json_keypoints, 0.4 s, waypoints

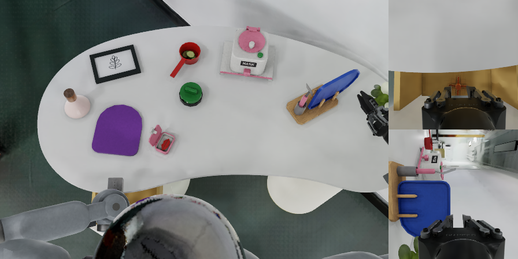R 528 -462 173, 85 53 1, -1 0 100, 19. L 238 204 -145, 15 1 -99, 5 -100 0, 32. Camera 2 -20 1143, 39 2 -92, 4 -100 0
{"right": {"points": [426.5, -525.7, 171.4, 528.6, -462.4, 153.2, 528.2, -462.5, 192.3]}, "left": {"points": [219.7, 203.5, -25.9, 239.1, 178.4, -144.5, 236.4, 230.6, -144.5]}}

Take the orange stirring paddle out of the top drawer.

{"right": {"points": [426.5, -525.6, 171.3, 528.7, -462.3, 152.8, 528.2, -462.5, 192.7]}, "left": {"points": [217.5, 203.1, -27.2, 236.2, 178.1, -146.0, 233.6, 229.8, -146.0]}}
